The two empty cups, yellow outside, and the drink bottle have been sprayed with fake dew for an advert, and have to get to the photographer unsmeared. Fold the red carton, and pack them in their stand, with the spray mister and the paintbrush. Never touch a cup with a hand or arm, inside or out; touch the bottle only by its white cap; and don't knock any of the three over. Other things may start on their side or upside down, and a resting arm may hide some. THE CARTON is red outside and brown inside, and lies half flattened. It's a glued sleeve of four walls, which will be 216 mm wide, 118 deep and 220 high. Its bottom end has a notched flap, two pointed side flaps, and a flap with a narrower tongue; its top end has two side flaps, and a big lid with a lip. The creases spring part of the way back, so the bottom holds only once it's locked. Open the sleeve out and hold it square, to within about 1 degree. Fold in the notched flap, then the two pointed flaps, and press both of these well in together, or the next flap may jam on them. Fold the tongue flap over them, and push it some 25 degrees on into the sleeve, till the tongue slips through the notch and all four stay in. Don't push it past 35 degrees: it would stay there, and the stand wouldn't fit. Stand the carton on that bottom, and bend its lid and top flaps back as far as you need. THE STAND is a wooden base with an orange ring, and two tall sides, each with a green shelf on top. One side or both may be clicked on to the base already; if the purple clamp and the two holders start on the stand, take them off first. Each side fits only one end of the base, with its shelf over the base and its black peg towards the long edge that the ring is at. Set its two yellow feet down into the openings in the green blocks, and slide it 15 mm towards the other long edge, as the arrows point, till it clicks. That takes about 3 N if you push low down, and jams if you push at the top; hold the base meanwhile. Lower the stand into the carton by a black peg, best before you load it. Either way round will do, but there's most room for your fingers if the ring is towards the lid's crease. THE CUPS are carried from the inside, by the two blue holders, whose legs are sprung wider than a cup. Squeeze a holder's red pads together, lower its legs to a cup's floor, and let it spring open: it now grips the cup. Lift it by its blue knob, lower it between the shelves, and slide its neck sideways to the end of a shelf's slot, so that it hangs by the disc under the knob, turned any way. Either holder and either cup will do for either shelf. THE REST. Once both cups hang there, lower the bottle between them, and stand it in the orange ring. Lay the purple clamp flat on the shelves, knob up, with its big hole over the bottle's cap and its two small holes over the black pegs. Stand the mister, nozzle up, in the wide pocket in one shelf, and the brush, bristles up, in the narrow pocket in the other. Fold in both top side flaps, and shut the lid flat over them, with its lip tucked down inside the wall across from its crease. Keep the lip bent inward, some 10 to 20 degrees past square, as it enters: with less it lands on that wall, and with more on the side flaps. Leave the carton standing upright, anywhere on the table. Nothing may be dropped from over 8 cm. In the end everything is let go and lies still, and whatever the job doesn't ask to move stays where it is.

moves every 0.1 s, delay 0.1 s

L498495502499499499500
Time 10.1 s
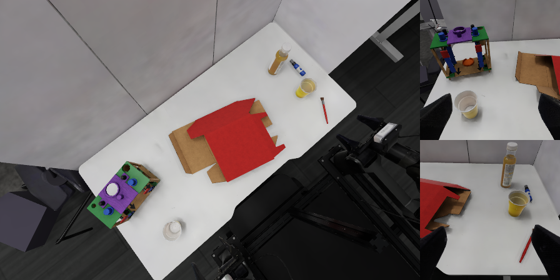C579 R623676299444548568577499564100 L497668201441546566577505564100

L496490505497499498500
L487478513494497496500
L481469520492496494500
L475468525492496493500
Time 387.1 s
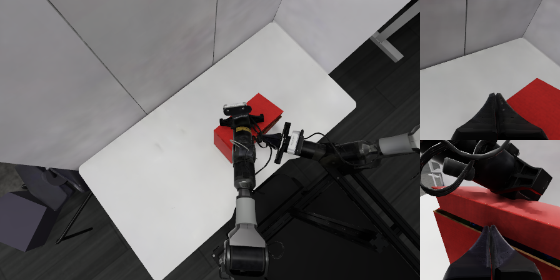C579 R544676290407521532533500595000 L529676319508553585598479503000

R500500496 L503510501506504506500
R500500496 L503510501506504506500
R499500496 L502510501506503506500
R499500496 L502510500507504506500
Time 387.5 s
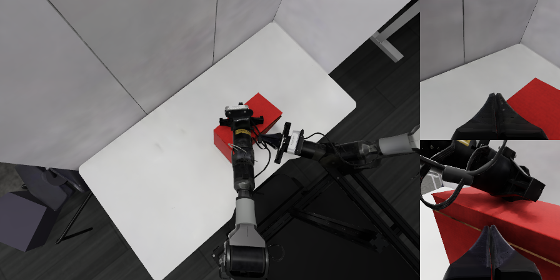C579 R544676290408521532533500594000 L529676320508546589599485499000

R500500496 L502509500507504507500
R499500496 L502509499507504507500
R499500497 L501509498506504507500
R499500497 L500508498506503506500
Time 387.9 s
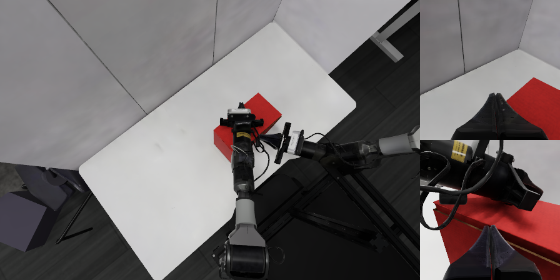C579 R544676290408521532533500595000 L530676320508538592600492494000

R499500498 L500508498506503506500
L500508498505502506500
L500508498503502505500
L500508499501501504500
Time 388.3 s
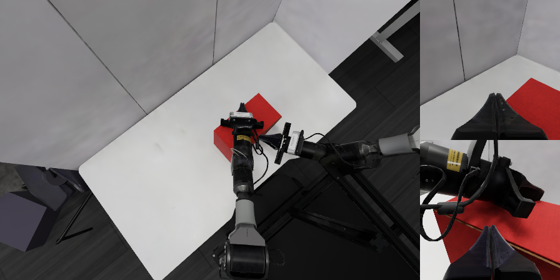C579 R544676290407521532532500595000 L531675319509531595600498491000

L499509499
L499510499
L499510499
R500500499 L499510499
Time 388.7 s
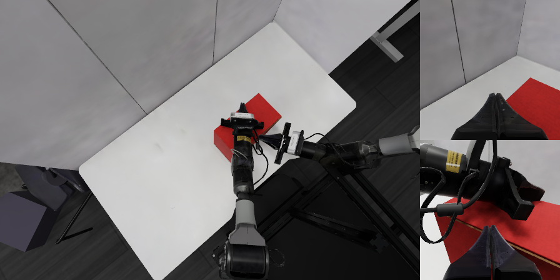C579 R544676290407521532532500595000 L531675319509530595600500490000

R500500498 L499510499
R501500498 L499510499
R502500498 L498510499
R502500498 L499510499
R503500498 L498510499
R503500499 L498509500
R502499500 L497509500
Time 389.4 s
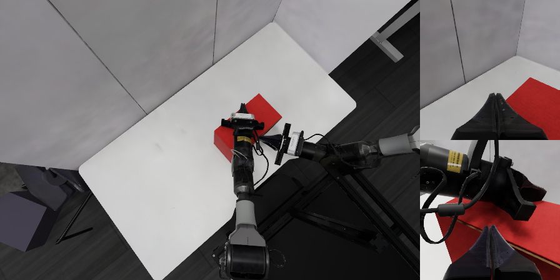C579 R544676289407521531532501595000 L531675319510530595599500490000

R502499501 L497509500
R502499501 L497509500
R502499501 L497509500
R502499501 L497509500
R502499500 L497509500
L497509500
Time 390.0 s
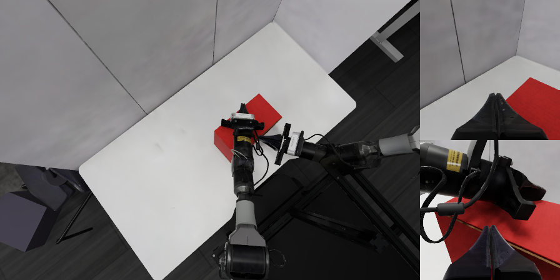C579 R544676289408522531532500595000 L531675319510530595599500490000

L497509500
L497509500
L497509500
L497509500
L497509500
R502497498 L497504500
R505494495 L497500500
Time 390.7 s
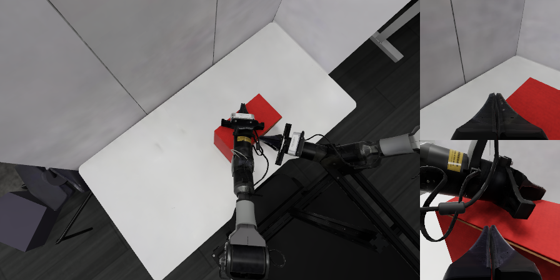C579 R545676289407521531532500595000 L531675319510530595599500490000

R509489489 L495491499
R512487485 L493482499
R515488493500499499500 L479479496499496501514
R517490502499500498500 L467476492499493501508
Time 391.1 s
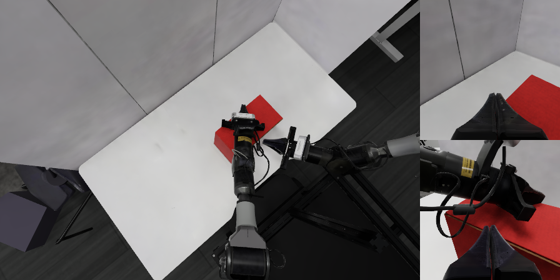C579 R548672285407521531532501595000 L531676318510535593599501489002

R519495514498500497514 L458474488500491502511
R520499521497500495508 L456473485502491502506
R520502525496500494500 L456473484503491502500
R521502524497500494510 L457472482503491502515
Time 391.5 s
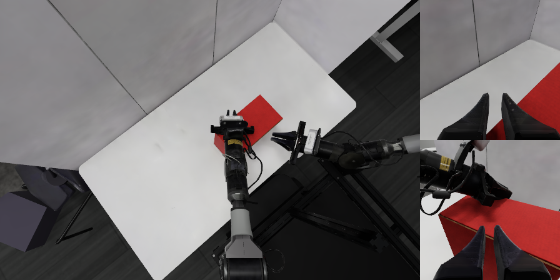C579 R554669290408523532533503594008 L519677312501544590600502498014

R523502524497500493513 L458470481504491503515
R524502524497500493507 L459470480504492503507
R517502515498499495500 L471469488506495503500
R517503513498500494515 L473469486506495503514
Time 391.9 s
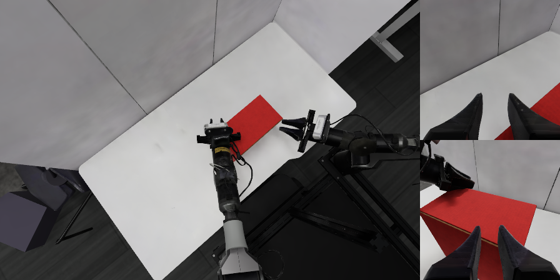C579 R561668299410528533536505593019 L507677305493550586600503507029

R521504516497501494515 L470468482506494503514
R526504520497502492507 L465468477505493503507
R519503513496501494500 L474468485506495503500
R520502512497502494513 L475467484506496504513
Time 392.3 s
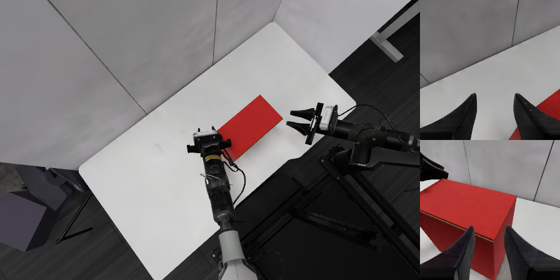C579 R570669306413535535539505592033 L496678296486556581599504515042

R523501514497503493513 L473460482509495504513
R528501518496505492506 L469456478510493505506
R520501512497504494500 L475456486511494505500
R522501511496504493514 L476458484510494505506
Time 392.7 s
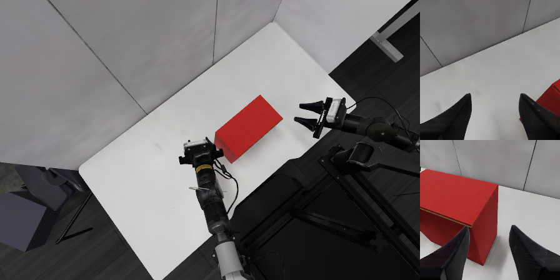C579 R578670311418543538544505590046 L490680287482562576598504519054

R527500514496505491514 L475459479509494505506
R533500517495507490507 L472460473508493505500
R524500510497504492500 L477460483510495505500
R523500508497504492500 L480461482510495505500
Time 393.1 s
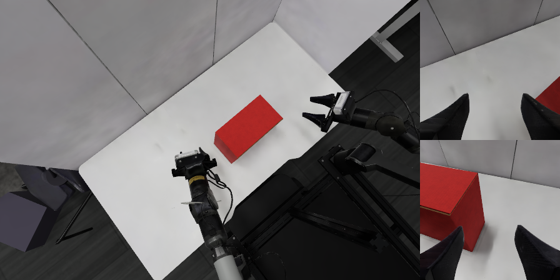C579 R587671316425551542551505586059 L484679277479566572597504524059

R526499509497505491500 L480462477509494506500
R531499512496506490500 L478463470508493506500
R523499508497504492500 L481463480509494506500
R516499504498502494500 L484464479509495506500
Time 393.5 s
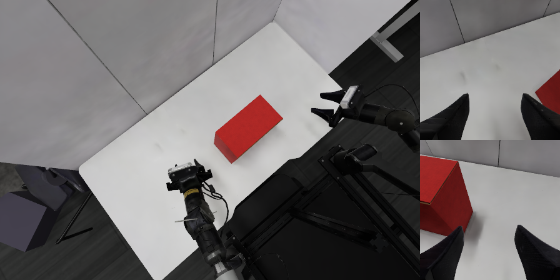C579 R596671320433559545557503582059 L480679266477569569596503529059

R513499503498502495500 L485466474509494506500
R513498503498503495500 L485467467508494506500
R510498502498502497500 L486467478509495507500
R506498501 L491468478509496507500
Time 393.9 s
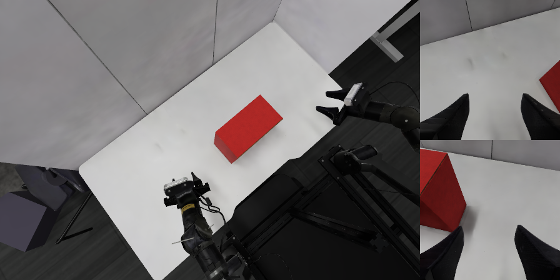C579 R600671321437563546559501581059 L478679256476571566594501533059

R503499500 L493469474509495507500
R500498500 L495471467508495507500
R499497500 L493470478508496508500
R499497500 L496471482509496508500
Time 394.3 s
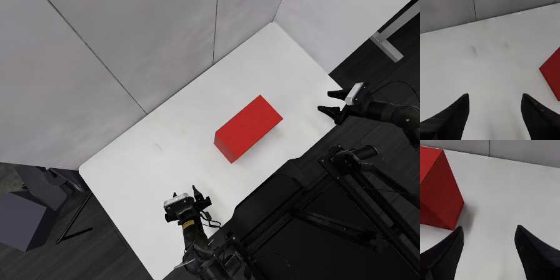C579 R601671321438564546560501580059 L479679245477573564593498536059

R499497500 L498472484509496509500
R499497499 L499473484509496509500
R500498499 L497473487509497509500
L495473490509497510500
